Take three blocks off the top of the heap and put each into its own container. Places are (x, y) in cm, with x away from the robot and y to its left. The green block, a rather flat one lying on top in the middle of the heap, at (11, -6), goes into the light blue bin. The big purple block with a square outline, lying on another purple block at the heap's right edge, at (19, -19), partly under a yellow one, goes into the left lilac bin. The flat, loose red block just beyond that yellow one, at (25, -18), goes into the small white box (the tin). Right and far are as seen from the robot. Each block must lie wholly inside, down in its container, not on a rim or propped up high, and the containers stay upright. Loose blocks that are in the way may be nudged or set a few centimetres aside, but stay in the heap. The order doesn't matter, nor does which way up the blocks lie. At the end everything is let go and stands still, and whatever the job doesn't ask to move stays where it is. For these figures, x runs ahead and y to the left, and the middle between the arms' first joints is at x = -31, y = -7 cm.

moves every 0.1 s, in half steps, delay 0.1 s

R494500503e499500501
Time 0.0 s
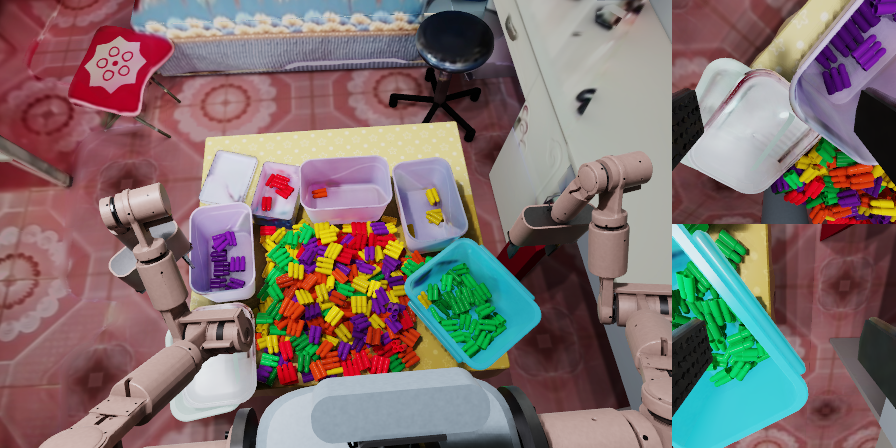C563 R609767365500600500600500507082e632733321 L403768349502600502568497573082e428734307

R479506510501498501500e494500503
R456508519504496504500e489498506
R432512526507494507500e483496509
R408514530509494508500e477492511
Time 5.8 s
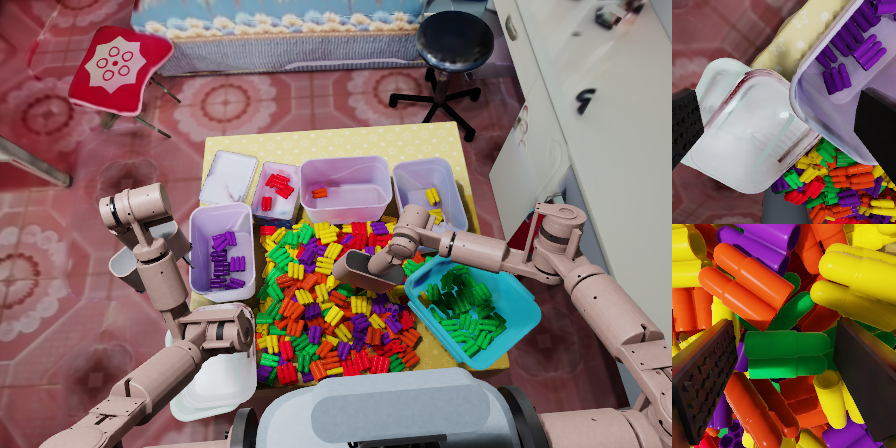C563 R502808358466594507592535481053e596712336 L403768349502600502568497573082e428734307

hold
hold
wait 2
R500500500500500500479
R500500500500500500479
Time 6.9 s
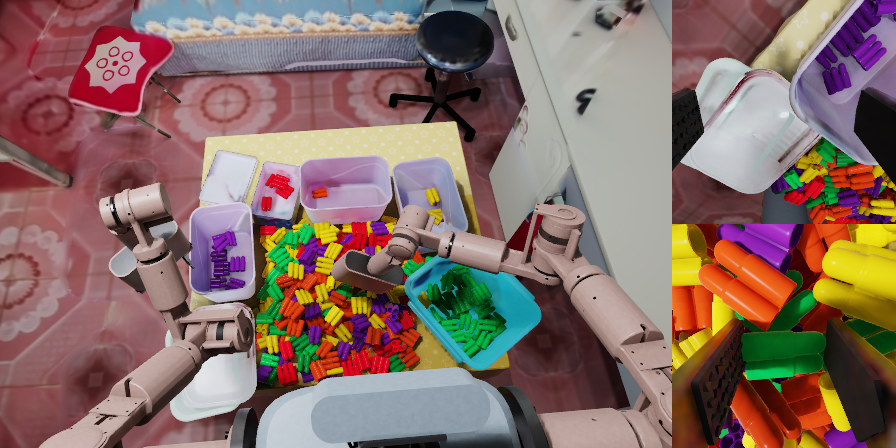C563 R502808357466594507592535481042e597711337 L403768349502600502568497573082e428734307

R521454499
R530440499500500497490
R544426498500500494490
R557416500499500493490
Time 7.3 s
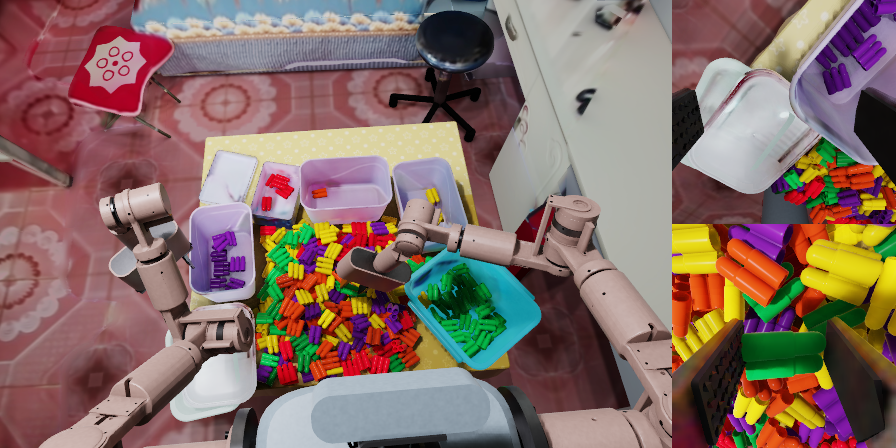C563 R507797355468594506593533481042e603705340 L403768349502600502568497573082e428734307

R565412500500500492490
R565412500500500492490
R565412500500498492490
R565410500500500492490
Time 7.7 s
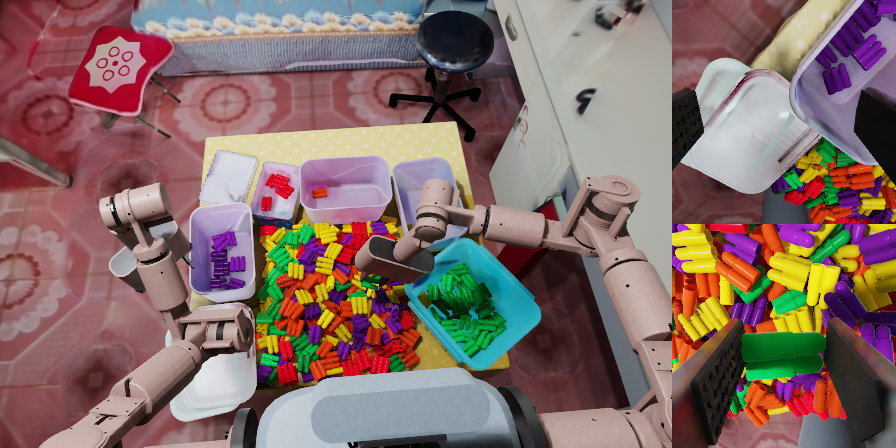C563 R521779354474596505595527481042e612693344 L403768349502600502568497573082e428734307

R565410500499500493490
R565410500499500493490
R559416500501500493490
R555422498501500493490
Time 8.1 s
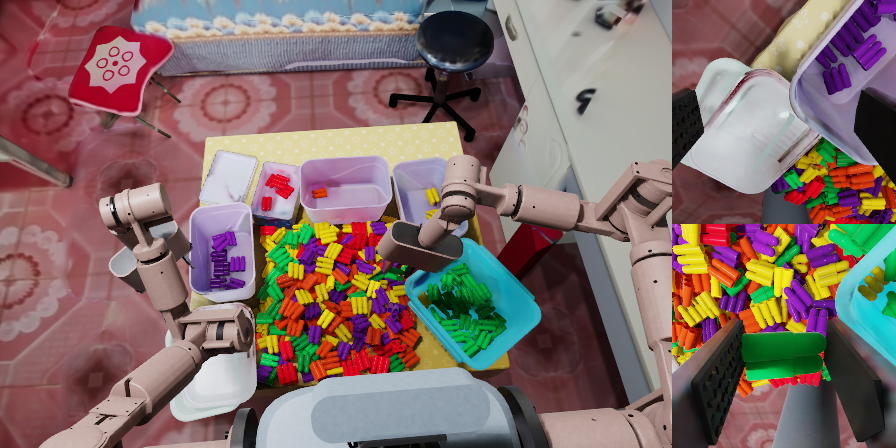C563 R533762353479598504596521481042e620681345 L403768349502600502568497573082e428734307

R533456501
R510486504
hold
hold
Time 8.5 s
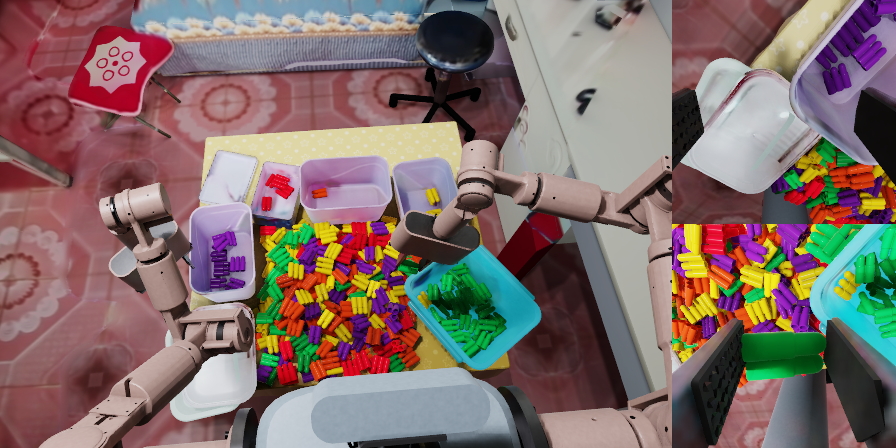C563 R537755353480598504596520481042e625678344 L403768349502600502568497573082e428734307

hold
R524536499500498497490e514518497
R586624493497494489490e551558486
R661718463493488479490e589600467
R710760410489482472490e609616447
R636658426490488482490e568570463
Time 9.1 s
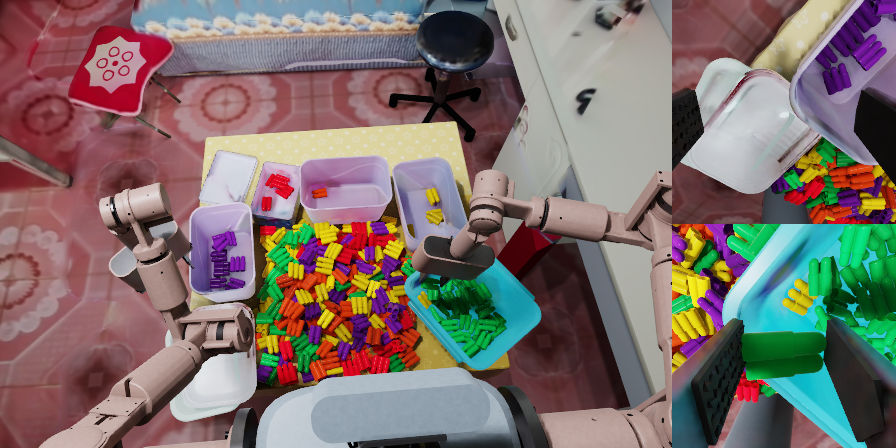C563 R564792346493600500599507490042e636689340 L403768349502600502568497573082e428734307

R616620415489488486490e555554462
R597598422491486492490e549544465
R568562443491494492490e532526476
R514514486
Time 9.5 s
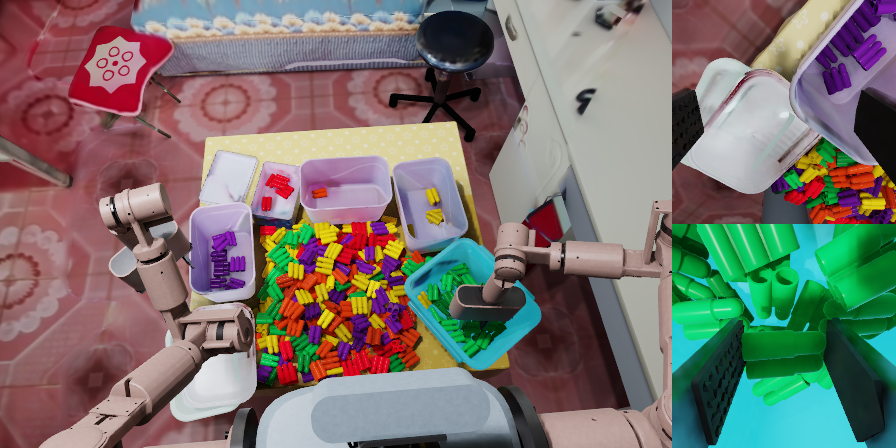C563 R584811332501600493600499496042e646700333 L403768349502600502568497573082e428734307

hold
hold
hold
R500500500500500500514
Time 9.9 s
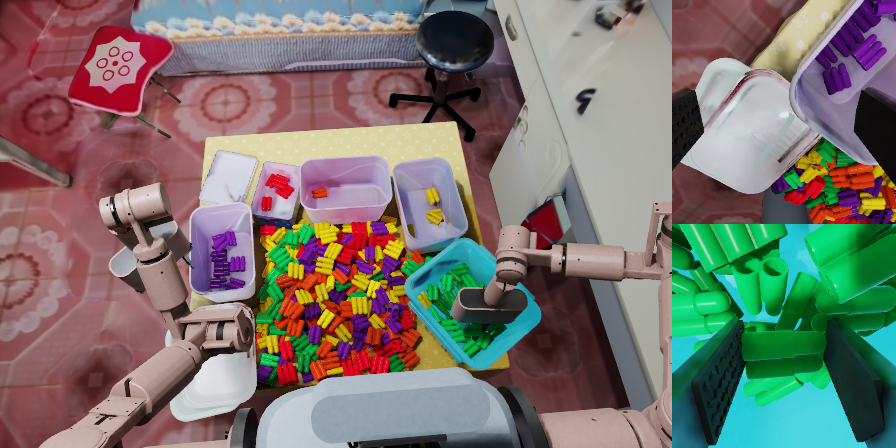C563 R583811332501600493600499496042e647701333 L403768349502600502568497573082e428734307

R500500500500500500511
hold
hold
hold
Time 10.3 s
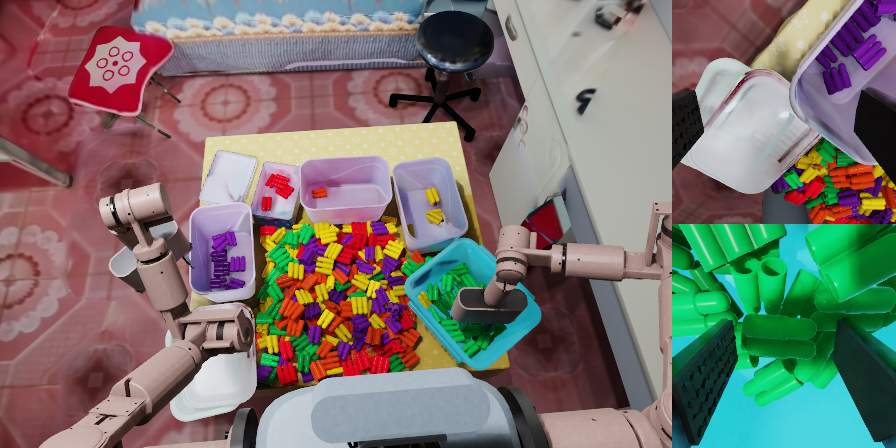C563 R583811332501600493600499496053e647700333 L403768349502600502568497573082e428734307

hold
R499478501
R499456504
R496430507
R497412508
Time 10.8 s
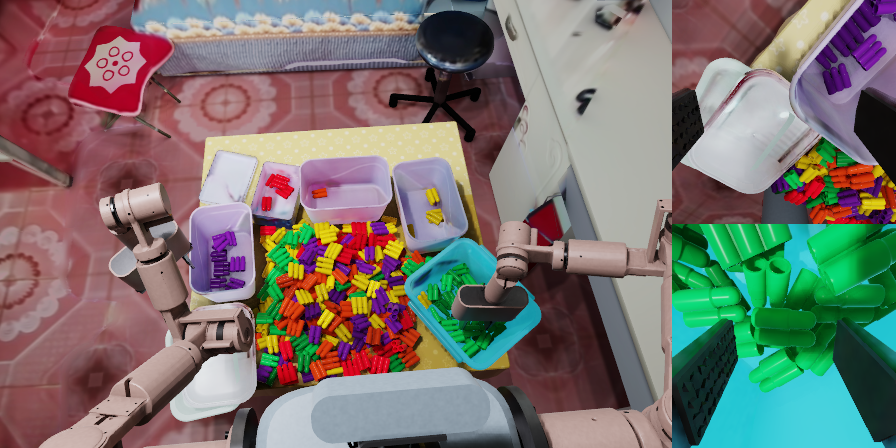C563 R583803332501600493600499497053e647696334 L403768349502600502568497573082e428734307

R496404510
R496402513
R496406513501500501500
R496410510e506428506
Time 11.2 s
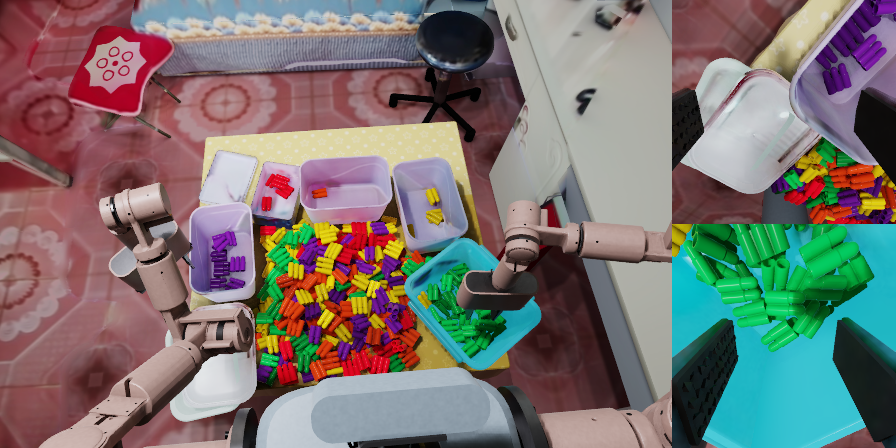C563 R582784334501600493600499497053e649685335 L403768349502600502568497573082e428734307

R499448507e501450504
R500482506
hold
hold
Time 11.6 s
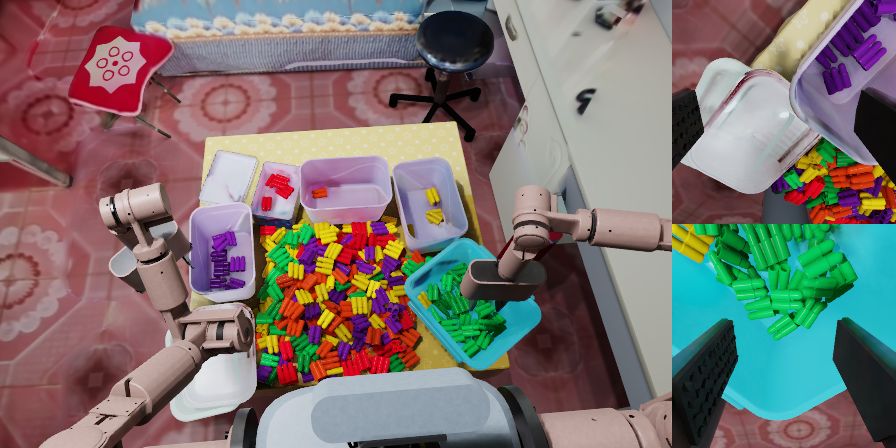C563 R581777335500600494600500497053e649678336 L403768350502600502568497573082e428735307

hold
L501502507501502501500e500500500
L504504527506510506500e500504497
L510508555511522511500e500508494
L523512579517534517500e501512490
L543516599520542520500e504516487
L570522612523550520500e504518484
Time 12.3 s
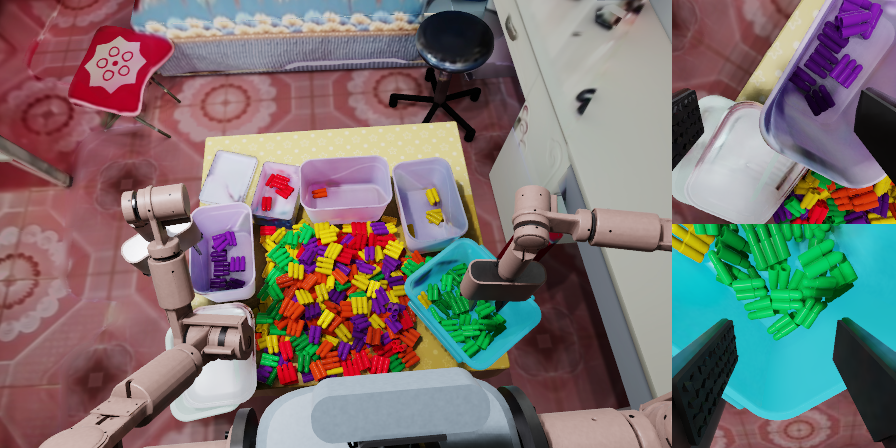C563 R581777335500600494600500497053e649678336 L407770365493599514583498556082e428737306

L604526617527560518500e506520483
L640532609528566517500e508522477
L676540593527568513500e511522477
L707548567525570508500e511522477
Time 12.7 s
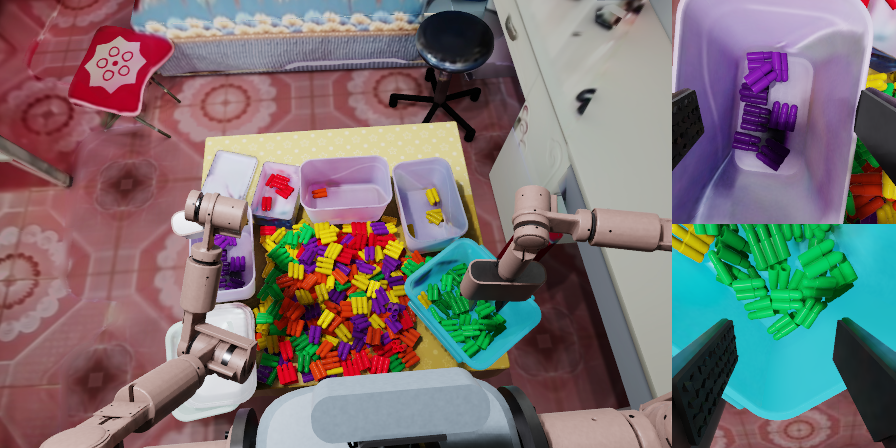C563 R581777335500600494600500497053e649678336 L434776389493592538599502514082e430740302

L726554536523572503500e513522476
L739560501520572500500e514520475
L738562468518566496500e515520473
L726562437513562493500e515518473
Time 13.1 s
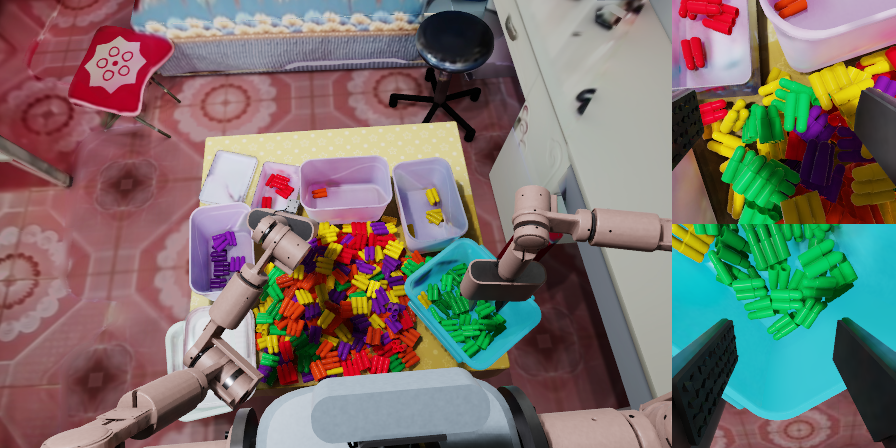C563 R581777335500600494600500497053e649678336 L482787392516585550593503464082e432744298

L703560417508556491500e515516476
L675550412507548490500e513514479
L640542413506538491500e510512482
L599530429504528493500e508508486
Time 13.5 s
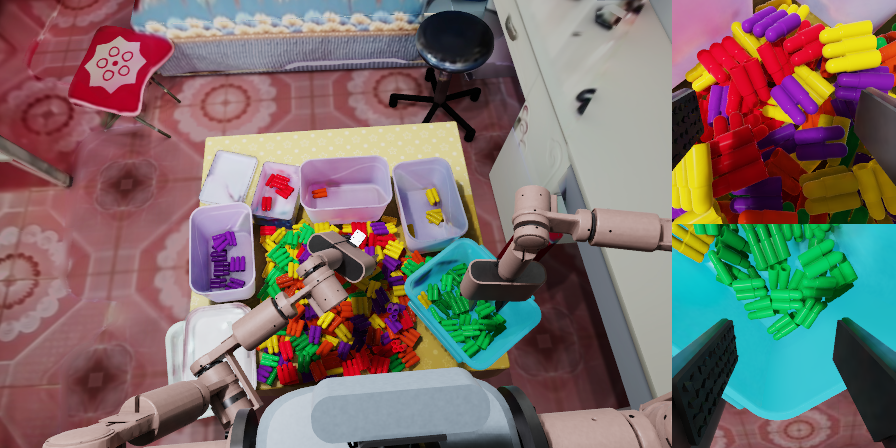C563 R581777335500600494600500497053e649678336 L519797375539580546575501434082e435747293

L556518457501516496500e506506491
L521508482e503502497
L504502496
hold
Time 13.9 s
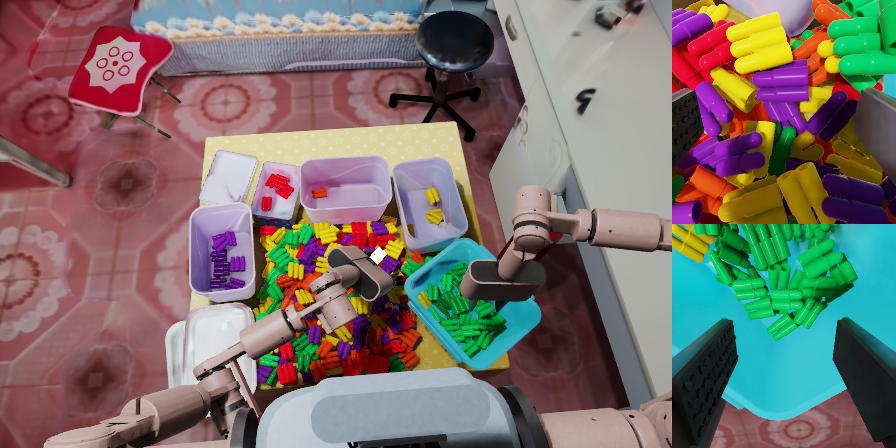C563 R581777335500600494600500497053e649678336 L526799370543579543571500429082e436748292

hold
hold
L506506503500500500471
L509512506500500500471
L509514506500500500487
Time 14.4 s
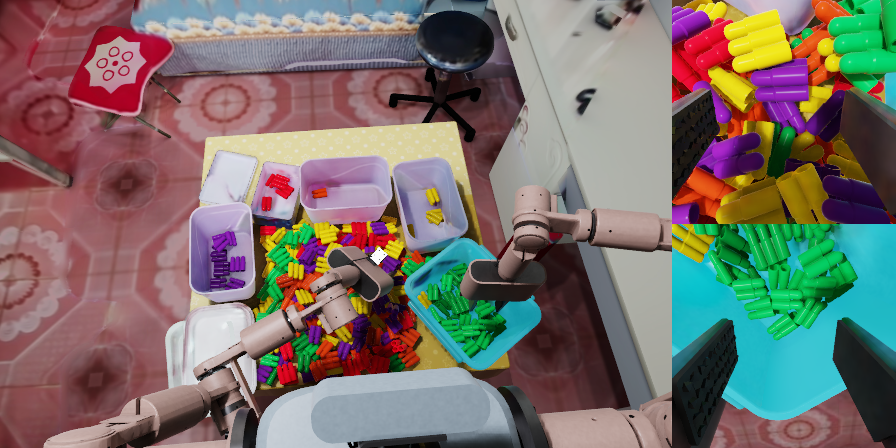C563 R581777335500600494600500497053e649678336 L527801370543579543571500429057e436748292

L510514507
L509514508
L509512508
L509512508
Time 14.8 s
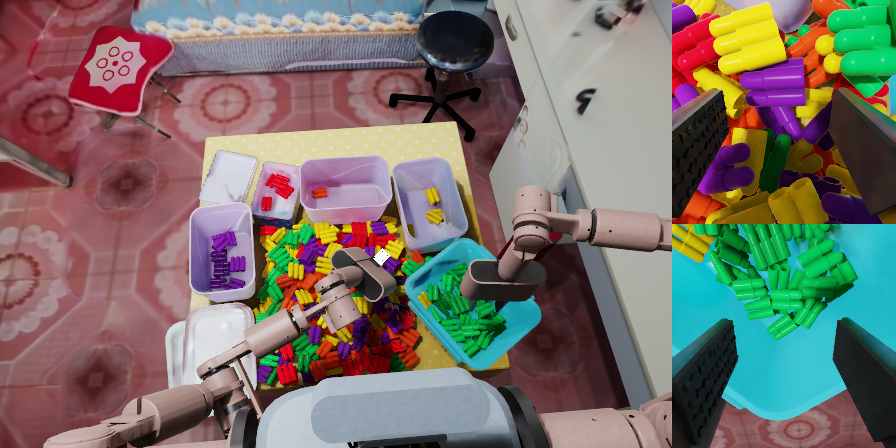C563 R581777335500600494600500497053e649678336 L529804371543579543570500429054e438747292

L509512508
L510512507e517496497
L504506504e513498496
L506506503
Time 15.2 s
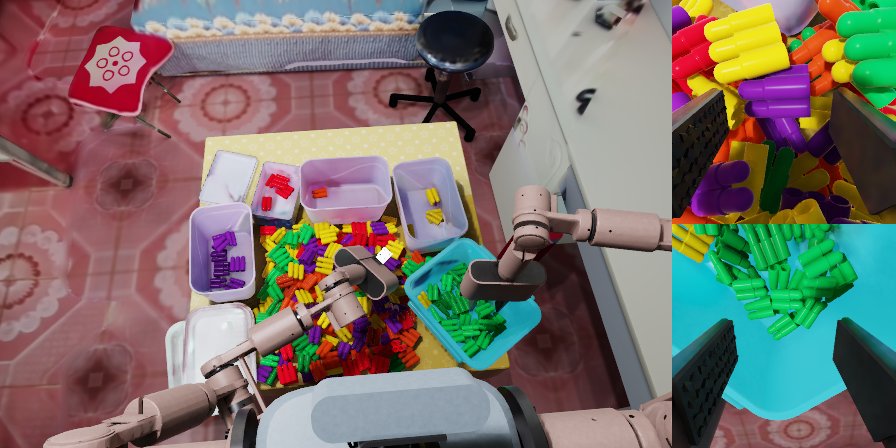C563 R581777335500600494600500497053e649678336 L530806373543579543571500429054e440746293

L504510504
L506510506
L504506504
L504506504
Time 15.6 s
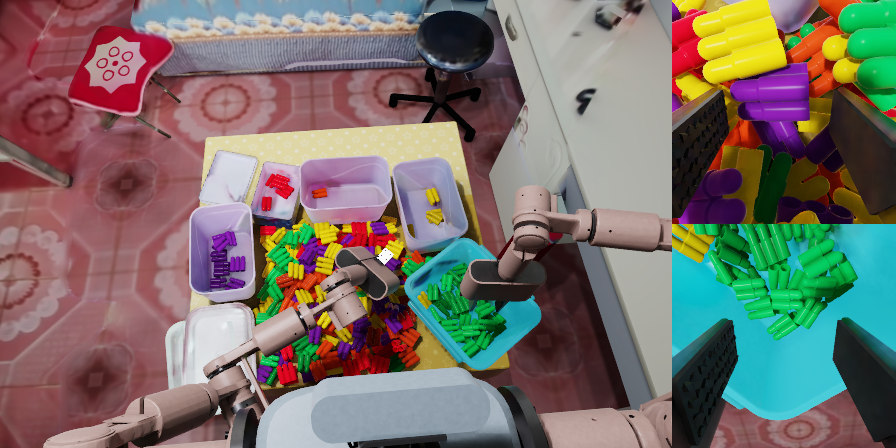C563 R581777335500600494600500497053e649678336 L531808373543579543571499429054e442746293

L504506504
L504506504
L504504504
L503504503
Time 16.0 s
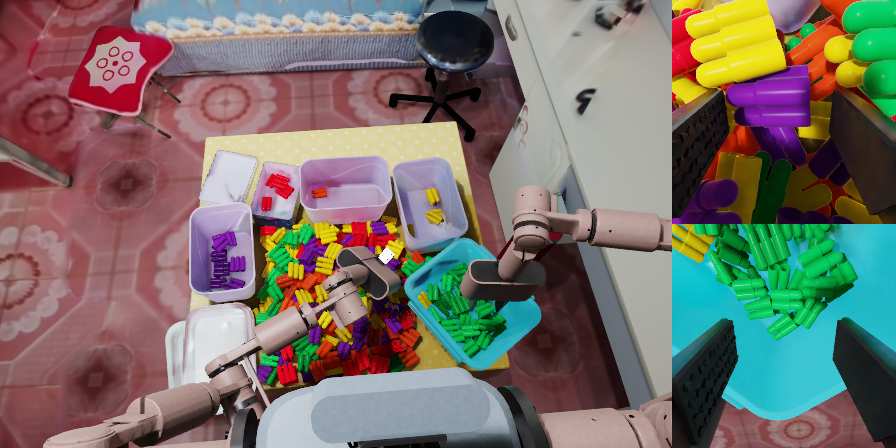C563 R581777335500600494600500497053e649678336 L532809374543579543571499429054e442745293

L503504503
L503504503
L503504503
L501502504
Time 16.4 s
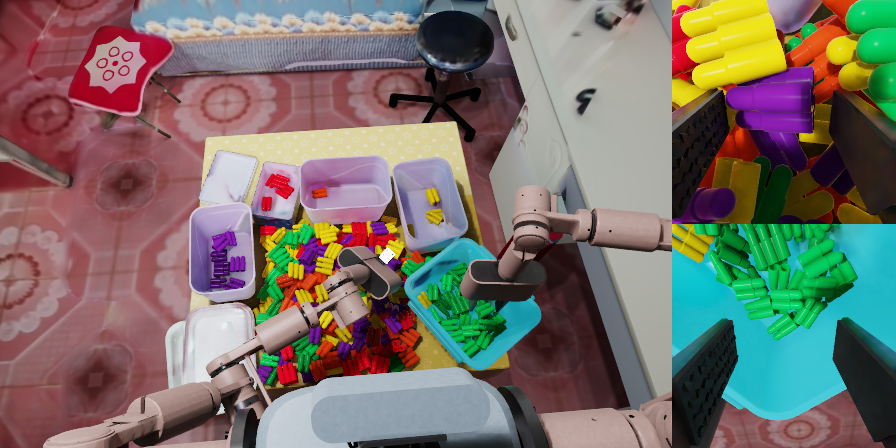C563 R581777335500600494600500497053e649678336 L533810374543579543570499429054e443745293

L500502503
L501502501
L503504503
L503504503
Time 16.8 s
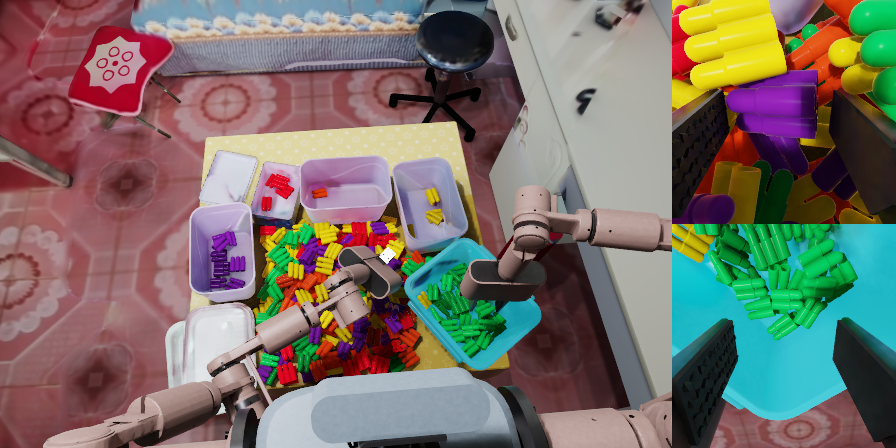C563 R581777335500600494600500497053e649678336 L533811375544579543570499429054e443744293

L500504503
L503502503
L503504503
hold
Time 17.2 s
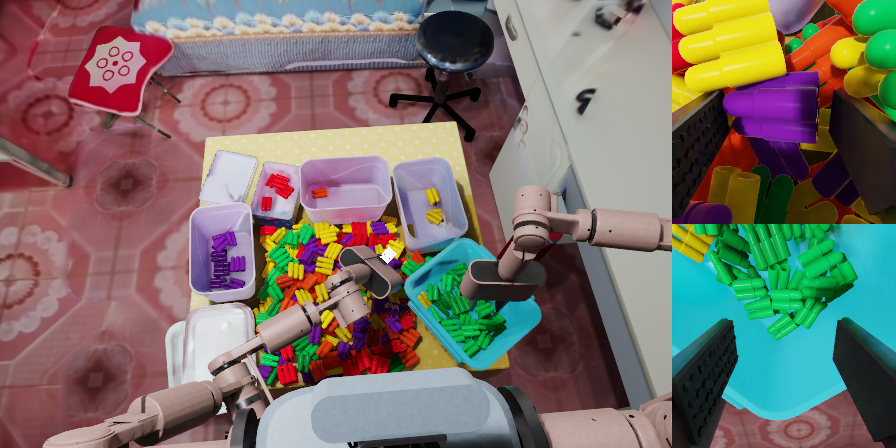C563 R581777335500600494600500497053e649678336 L534811375543579543571499429053e444744294

L500500500
hold
hold
hold
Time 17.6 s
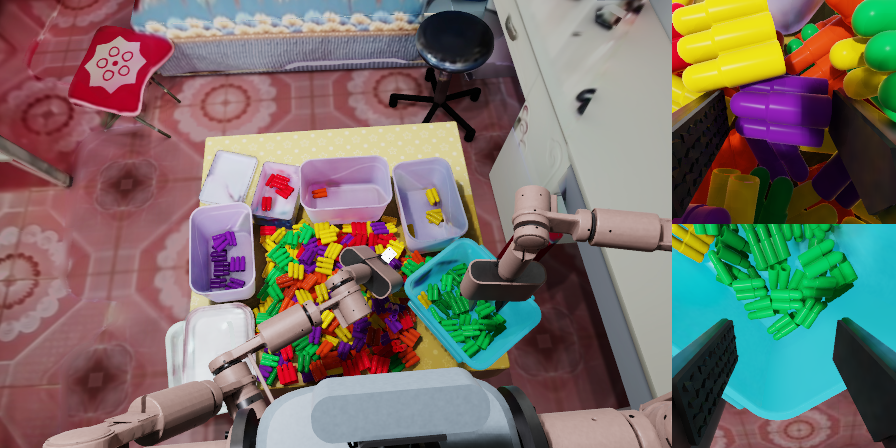C563 R581777335500600494600500497053e649678336 L534811375543579543570500429053e444744294

hold
L500500500500500500479
L500500500500500500479
L501500501500500500489
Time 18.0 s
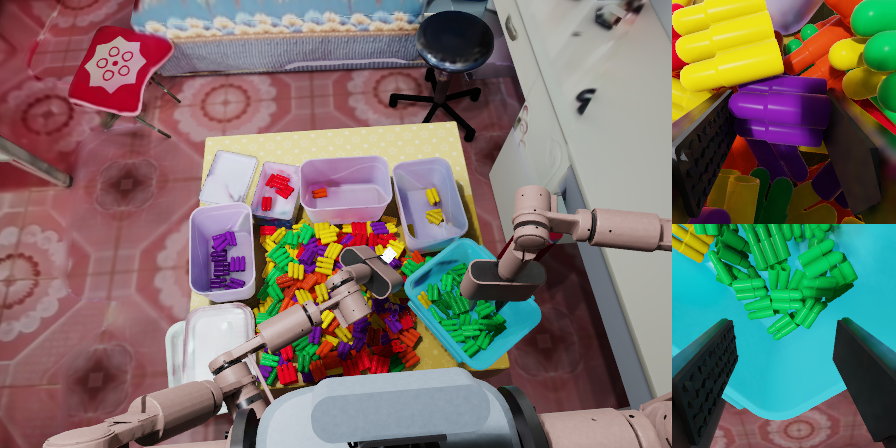C563 R581777335500600494600500497053e649678336 L534811375543579543570500429044e444744294

L501500501500500500490
L500500500500500500490
L494494494
L490490490
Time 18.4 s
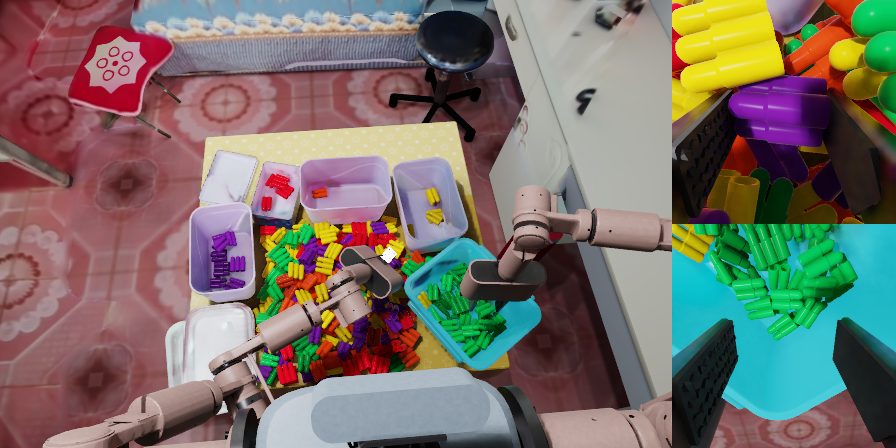C563 R581777335500600494600500497053e649678336 L533811375543579543570500429043e444744294

L489486489
L486484486
L484468484
L483454486
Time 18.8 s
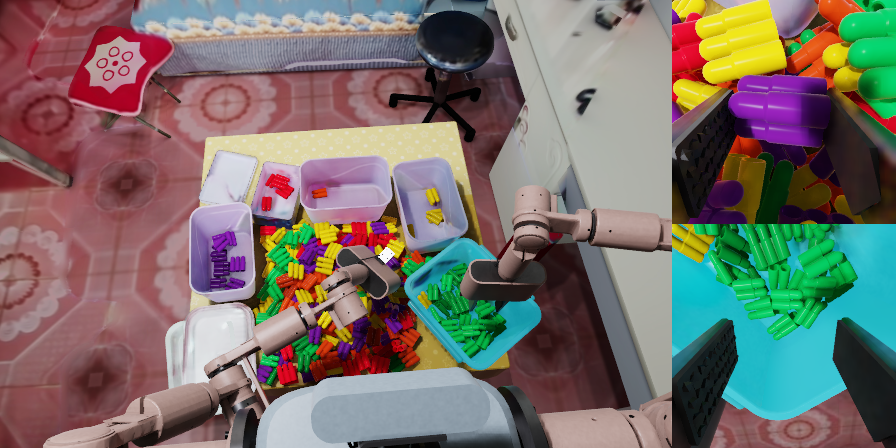C563 R581777335500600494600500497053e649678336 L531806373544579543570500429043e441746293

L470434487503504506490
L459422487503510511490
L445412490504514516490
L439404493506516520490
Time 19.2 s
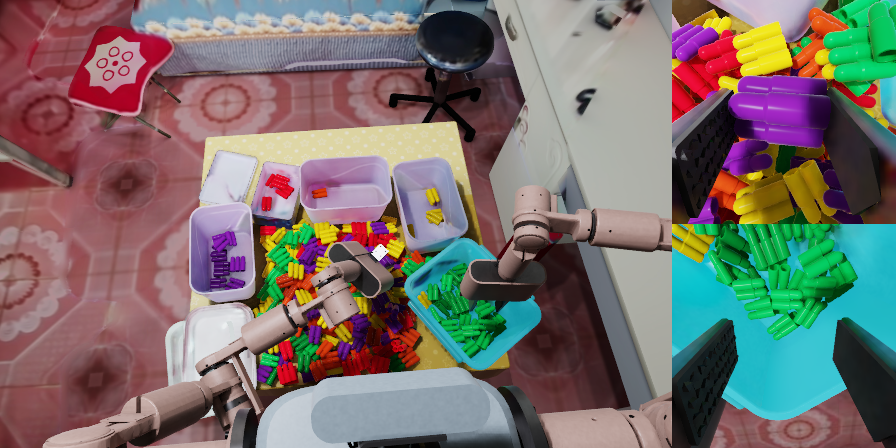C563 R581777335500600494600500497053e649678336 L523791370541581542566505425043e436745296

L441410495506514520490
L445414496506514517490
L467450499504508510490
L490484501e503498500
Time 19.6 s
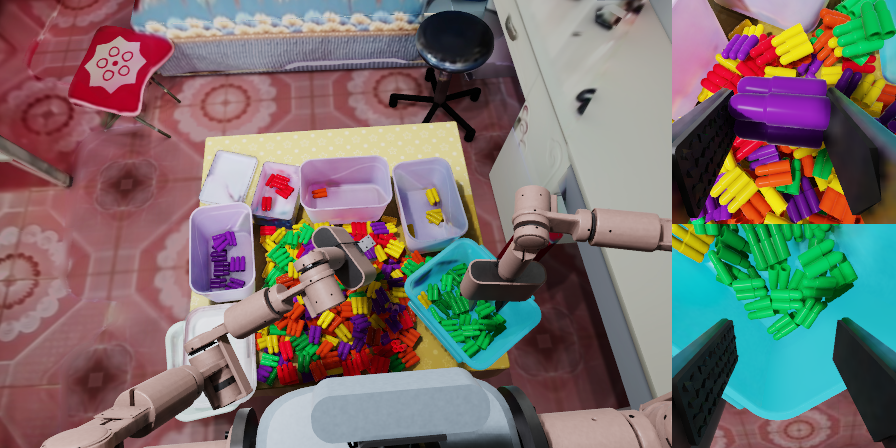C563 R581777335500600494600500497053e649678336 L513774369535584542558516420043e432740303

Le507506493
hold
hold
hold
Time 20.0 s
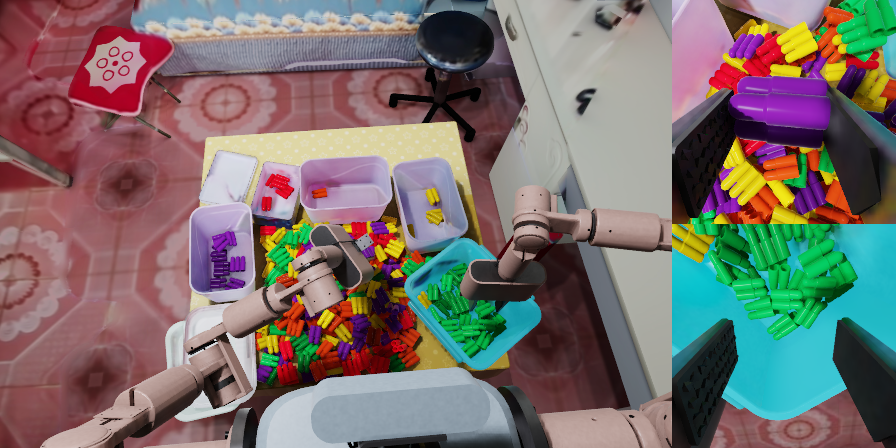C563 R581777335500600494600500497053e649678336 L512775369534584541557516420043e432740303

L497500503e500500500
L486496511501502501490e497500500
L472494520503502506490e497500500
L456492530504502507490e499502499
L441490537504502510490e497502497
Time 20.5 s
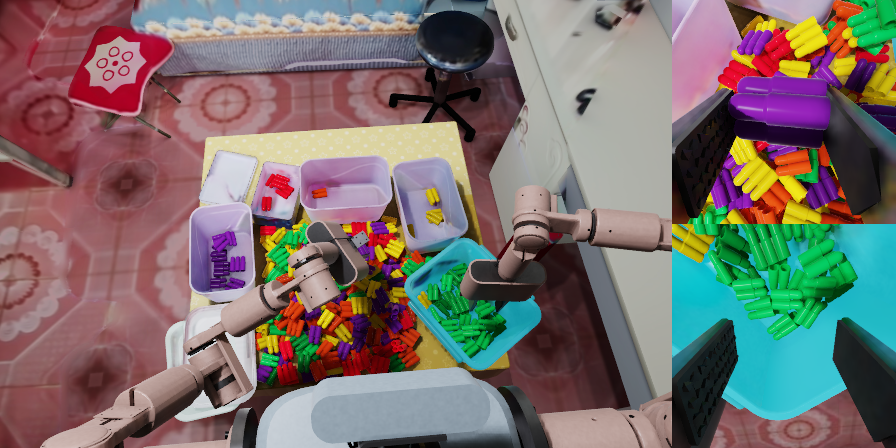C563 R581777335500600494600500497053e649678336 L507775372532585542555520419043e431740303

L428488541504502513490e496502499
L415488543504504513490e496502499
L405492541503504514490e493504496
L394496536501504516490e496504496
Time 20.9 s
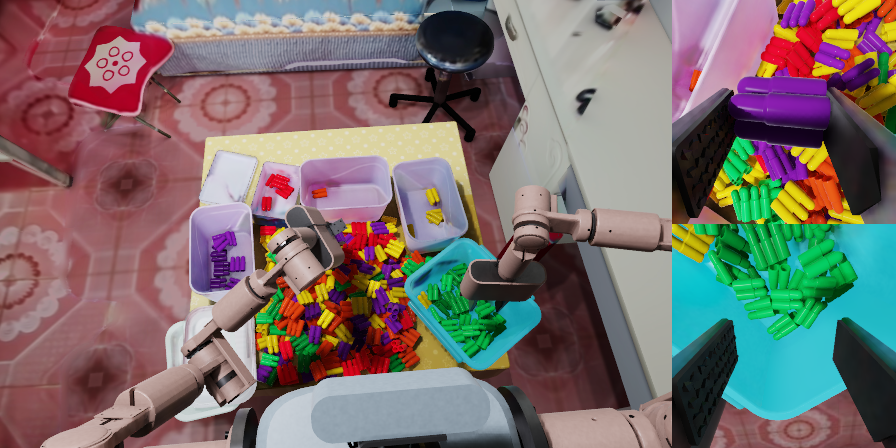C563 R581777335500600494600500497053e649678336 L490773381525586544549527417043e430741302

L387498529500504517490e496504496
L383502522497504517490e496502496
L381508512494506517490e497502494
L383510502493506516490e497504494
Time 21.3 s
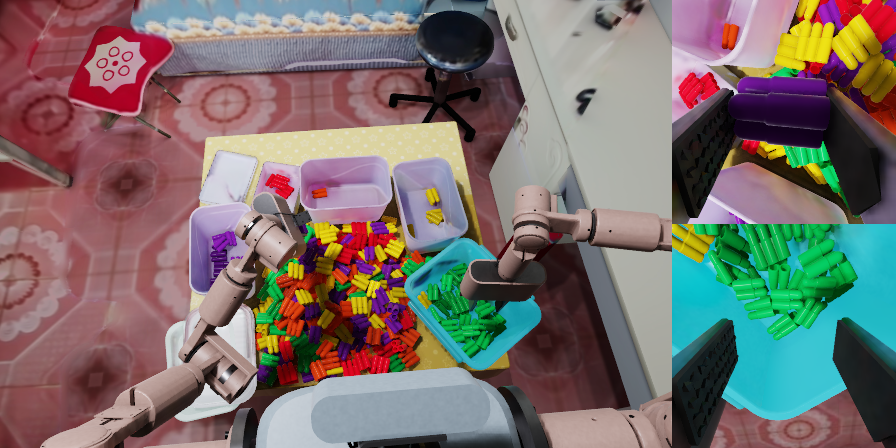C563 R581777335500600494600500497053e649678336 L466773385516590541540532414043e429742301

L384514492492506514490e499504493
L388518482490508513490e499504493
L397520473487508510490e499504493
L407522466487508507490e500502494
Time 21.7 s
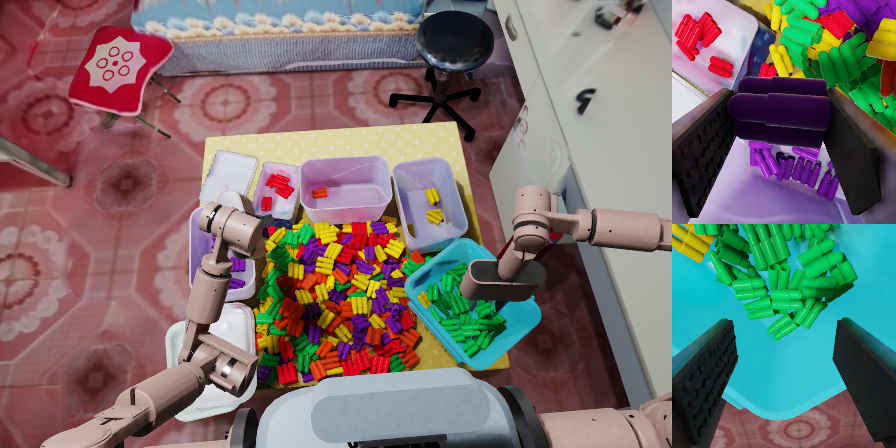C563 R581777335500600494600500497053e649678336 L443777382510594534530529409043e429743300

L416522462487508507490e501504493
L428520459487508504490e501504493
L439520459489508503490e500502494
L450516465490506501490e500502494
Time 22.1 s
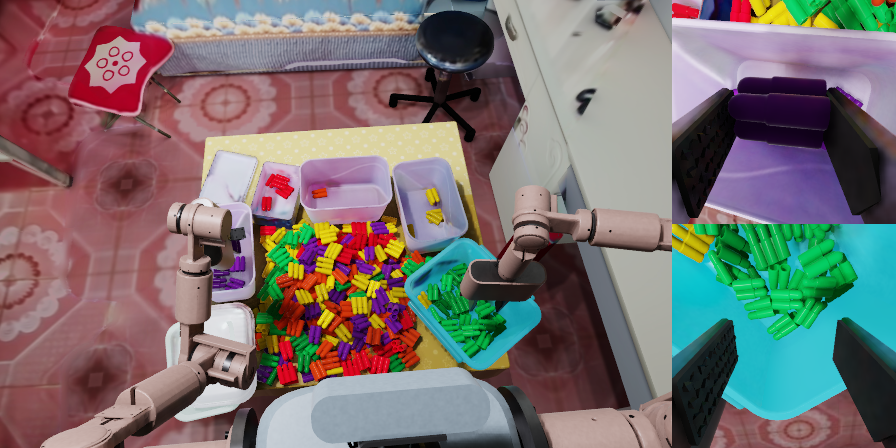C563 R581777335500600494600500497053e649678336 L428781374508596525522523405043e429743298

L463514469492504500490e501502496
L473510476494504500490e501502496
L486506486e503502497
L494504494e501500499
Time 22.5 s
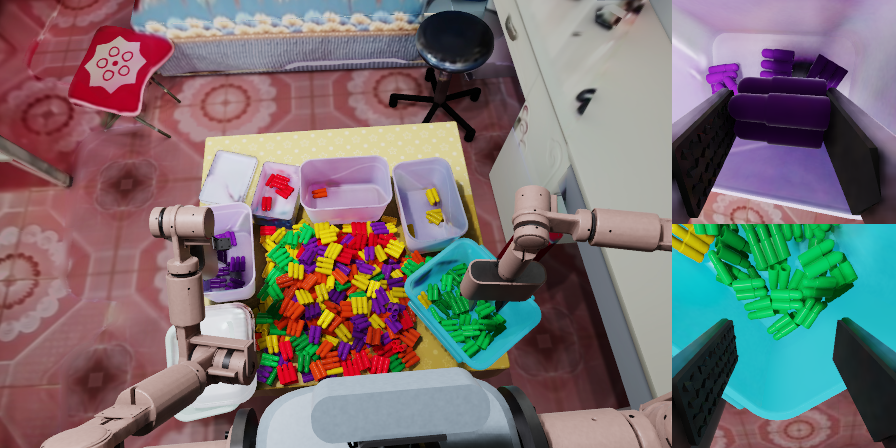C563 R581777335500600494600500497053e649678336 L422783369509597521519519404043e429743298

hold
hold
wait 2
L501506504e494498503
L506524520496502499490e482498507
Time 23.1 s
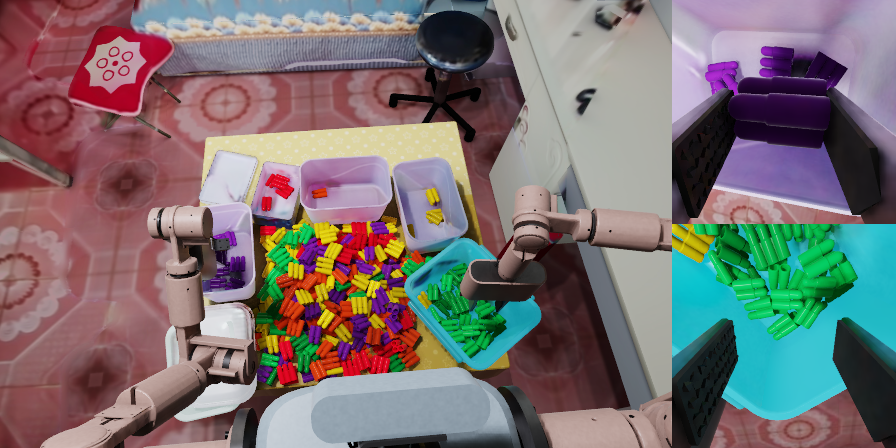C563 R581777335500600494600500497053e649678336 L422783369509597521519519404043e428743298

L507548533493502499490e465496513
L504568538492498497490e452494514
L502586533487496496490e445492516
L494592520484492493490e442490516
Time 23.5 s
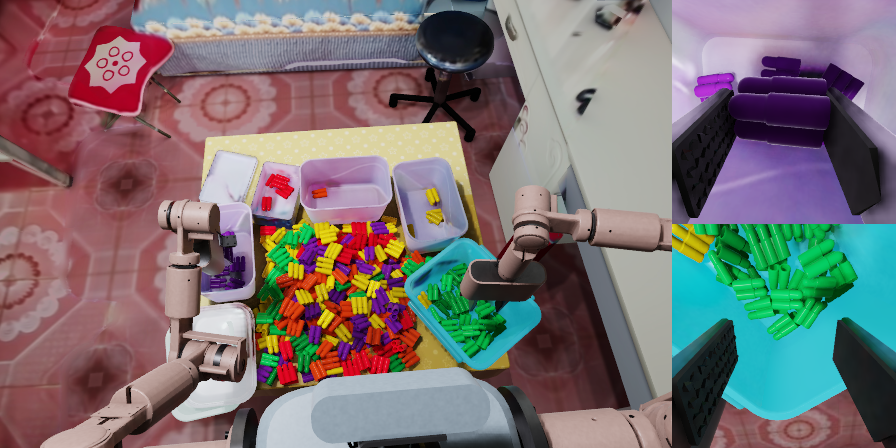C563 R581777335500600494600500497053e649678336 L425797376512598514520512403043e421743300

L486586509484488493490e446488514
L482572501487486496490e456490510
L486546497492490497490e472494506
L492518497e487498501
